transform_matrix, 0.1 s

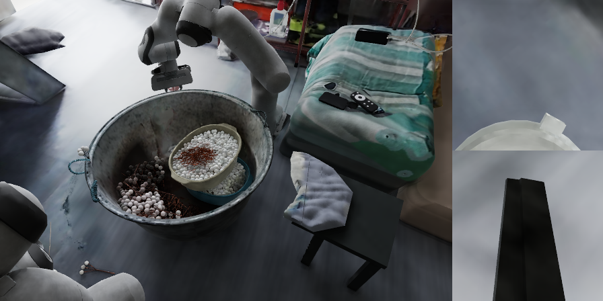R 450 -466 64, -40 37 -84, 68 74 0, 35. L 283 456 106, -6 -2 -100, 85 -53 -4, 63. Camera -321 485 1065, 29 -57 -77, -89 -46 0
right matrix: -0.619 0.678 -0.398 0.450 0.567 0.735 0.371 -0.466 0.544 0.004 -0.839 0.064; gripper: 0.035
left matrix: 0.525 0.849 -0.057 0.283 0.850 -0.527 -0.020 0.456 -0.047 -0.038 -0.998 0.106; gripper: 0.063

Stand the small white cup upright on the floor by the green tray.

right matrix: -0.619 0.678 -0.397 0.449 0.571 0.735 0.365 -0.471 0.539 0.000 -0.842 0.041; gripper: 0.028
left matrix: 0.545 0.837 -0.052 0.282 0.838 -0.545 0.008 0.462 -0.021 -0.048 -0.999 0.071; gripper: 0.056
